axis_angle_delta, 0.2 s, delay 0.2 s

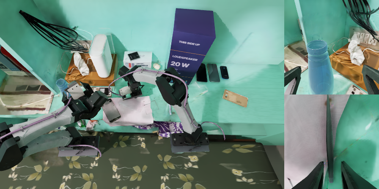R 294 -5 21, 0 1 -100, 96 28 1, 25. L 232 302 226, 77 63 -10, 63 -78 0, 89. Camera -156 -25 875, 47 -3 -88, -3 -100 1

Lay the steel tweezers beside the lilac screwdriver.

right position: -0.4 0.1 -0.6; rotation: -0.79 0.31 0.54 1.1; gripper: 2.5
left position: 0.0 0.0 0.0; rotation: -0.05 -0.94 0.35 0.1; gripper: 8.9
